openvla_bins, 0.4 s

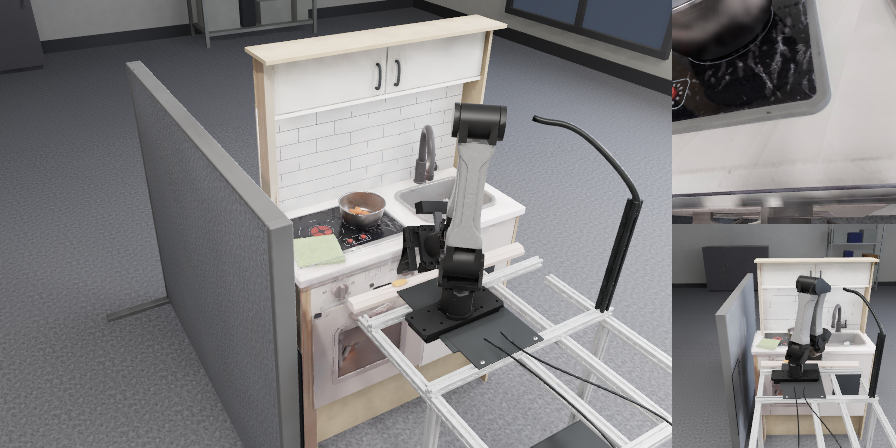R 179 111 1447, -54 20 82, 84 -1 55, 62. Camera 801, 1 -85 -53

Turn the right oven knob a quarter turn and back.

123 129 125 140 137 104 212
